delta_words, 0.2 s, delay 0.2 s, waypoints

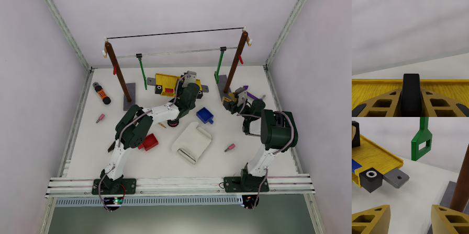R 258 830 592, -58 12 81, 81 1 58, 37. L 24 782 665, -14 19 97, 95 31 8, 16. Camera 950, -1 87 50, 100 1 0

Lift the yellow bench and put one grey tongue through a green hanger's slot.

R right 1 away 1 tipaway 0 open 1 L left 1 up 14 near 2 tipaway 1 tipright 1 close 16
